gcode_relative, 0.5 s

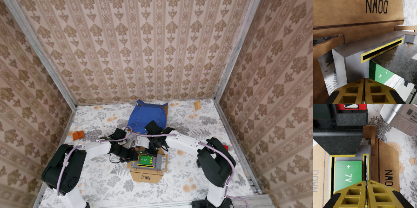R 283 5 95, 9 49 -87, 98 -17 0, 1. L 258 65 44, -12 -66 -74, -13 -73 67, 0. Camera -89 -35 896, 67 -4 -74, -7 -100 -1

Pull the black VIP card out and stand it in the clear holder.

T1 G91 G1 X-0.8 Y-28.0 Z25.6 A0.9 B0.9 C-4.7 S0.0
T2 G91 G1 X0.8 Y0.0 Z3.8
